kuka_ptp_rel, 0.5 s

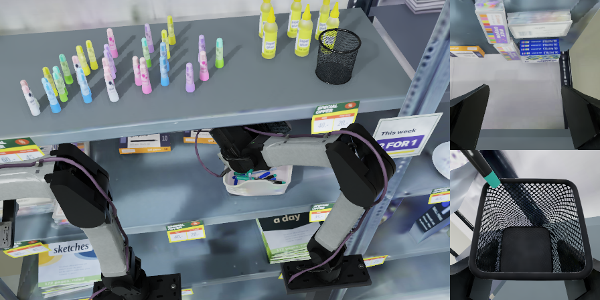R joints 44 81 48 -17 62 -93, 330 -142 210, 83 -42 -36, 56 57 60, 73. L joints 90 92 89 -87 27 -89, 112 506 232, 46 0 -89, 2 100 1, 87. Camera -493 76 997, 69 -8 -72, -11 -99 0

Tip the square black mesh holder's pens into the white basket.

R: PTP_REL {A1 0.00, A2 0.31, A3 0.62, A4 -0.94, A5 0.05, A6 0.87}
R: GRIP(32.5)
